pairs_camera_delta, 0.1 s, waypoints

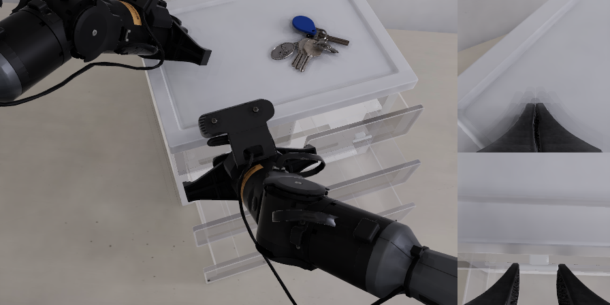R 13 8 588, -19 -22 96, 95 -28 13, 28. L -70 -166 611, 37 -19 91, 85 46 -25, 0. Camera 697, 0 -48 -88

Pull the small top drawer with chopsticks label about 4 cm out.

R: position x=+2 y=+8 z=-5 rotation rx=+0.0 ry=-0.5 rz=+0.4 grip=-28 | L: position x=+2 y=+4 z=+2 rotation rx=-1.6 ry=-1.0 rz=+0.9
